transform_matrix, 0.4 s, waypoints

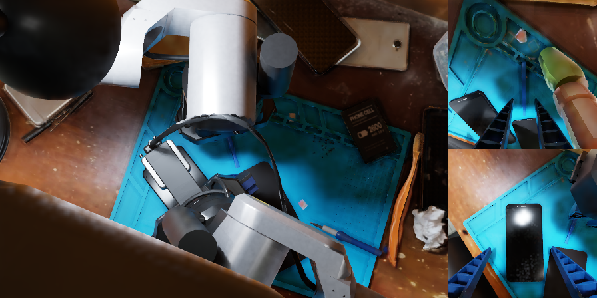R 209 16 52, 18 32 -93, 87 -50 0, 90. L 320 9 32, -1 -1 -100, 63 -78 0, 30. Camera 149 -54 893, 17 7 -98, 38 -92 0
right matrix: 0.462 0.868 0.182 0.209 0.806 -0.496 0.323 0.016 0.371 -0.003 -0.929 0.052; gripper: 0.090
left matrix: 0.778 0.628 -0.013 0.320 0.628 -0.778 -0.015 0.009 -0.019 0.003 -1.000 0.032; gripper: 0.030

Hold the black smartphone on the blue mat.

right matrix: 0.464 0.867 0.181 0.206 0.805 -0.498 0.321 0.010 0.368 -0.003 -0.930 0.058
left matrix: 0.777 0.629 -0.013 0.320 0.629 -0.777 -0.013 0.010 -0.018 0.002 -1.000 0.036; gripper: 0.031
